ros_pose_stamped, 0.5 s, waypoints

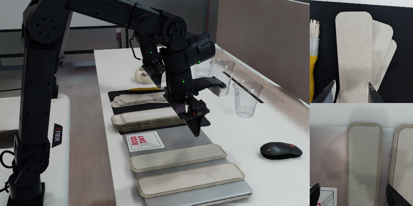R 375 -217 106, 24 2 -97, 9 -100 0, 81. L 387 196 62, 24 2 -97, 10 -100 0, 39. Camera 143 -899 475, 19 90 -40, 98 -21 0
right_pose: {position: {x: 0.3748, y: -0.2173, z: 0.1059}, orientation: {x: -0.992, y: -0.044, z: -0.122, w: 0.005}}
right_gripper: {position: 0.0805}
left_pose: {position: {x: 0.3868, y: 0.1964, z: 0.0619}, orientation: {x: -0.991, y: -0.048, z: -0.121, w: 0.006}}
left_gripper: {position: 0.0394}

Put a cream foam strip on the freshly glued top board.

right_pose: {position: {x: 0.3747, y: -0.2174, z: 0.1057}, orientation: {x: -0.992, y: -0.043, z: -0.122, w: 0.005}}
right_gripper: {position: 0.0803}
left_pose: {position: {x: 0.3909, y: 0.1956, z: 0.0674}, orientation: {x: -0.991, y: -0.055, z: -0.122, w: 0.006}}
left_gripper: {position: 0.0401}
